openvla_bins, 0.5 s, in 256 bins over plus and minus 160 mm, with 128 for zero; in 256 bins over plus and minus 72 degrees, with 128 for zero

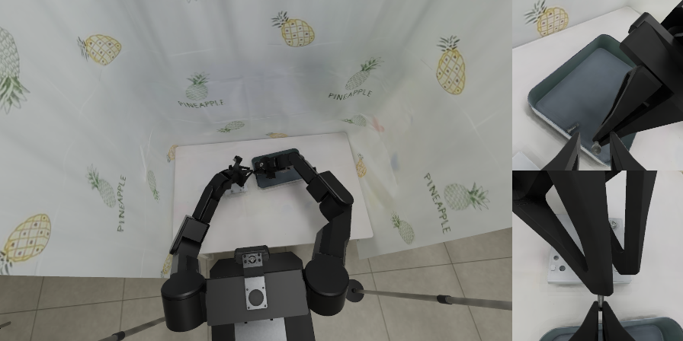R -3 9 1262, -77 26 58, -14 -96 25, 3. L -31 1 1234, 71 -29 65, 69 49 -53, 22. Camera 1292, -2 -40 -92

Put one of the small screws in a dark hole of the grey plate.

128 128 128 128 128 128 0 130 128 130 128 128 128 56
